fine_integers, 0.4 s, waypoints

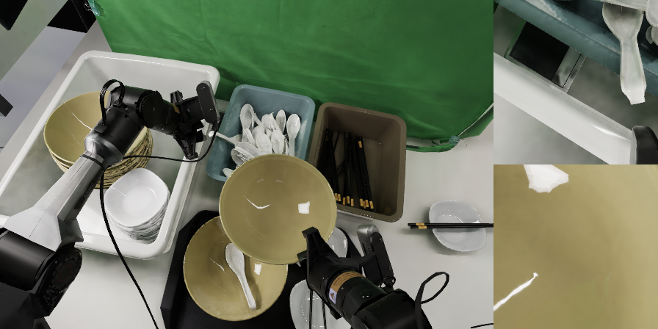R 286 -73 210, 43 36 -83, -65 -51 -56, 4. L 507 201 184, 43 -21 -88, -82 -48 -29, 25. Camera 143 -7 774, 46 13 -88, 25 -97 -1
28627,-7268,20965,-23250,11181,-3287,375,50658,20141,18420,-25495,15675,-7607,2470

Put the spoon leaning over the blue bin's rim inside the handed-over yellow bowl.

28628,-7267,20960,-23245,11192,-3283,0,51301,20507,17715,-24785,16543,-7213,2640
